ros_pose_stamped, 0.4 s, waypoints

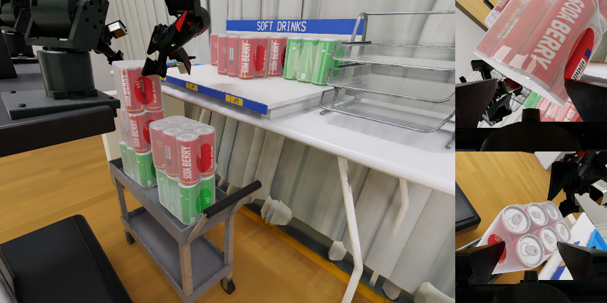R 265 56 110, -27 79 -54, 56 59 58, 86. L 237 197 102, 33 -81 -49, 63 57 -52, 86. Camera -86 -667 205, 61 65 -45, 73 -68 2
right_pose: {position: {x: 0.2647, y: 0.0564, z: 0.1103}, orientation: {x: -0.207, y: -0.854, z: -0.403, w: 0.256}}
right_gripper: {position: 0.0856}
left_pose: {position: {x: 0.2374, y: 0.1968, z: 0.1017}, orientation: {x: 0.231, y: 0.831, z: -0.400, w: 0.309}}
left_gripper: {position: 0.0856}

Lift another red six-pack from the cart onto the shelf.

right_pose: {position: {x: 0.2496, y: 0.0726, z: 0.1232}, orientation: {x: -0.243, y: -0.816, z: -0.464, w: 0.245}}
left_pose: {position: {x: 0.2262, y: 0.1961, z: 0.1063}, orientation: {x: 0.265, y: 0.807, z: -0.452, w: 0.273}}
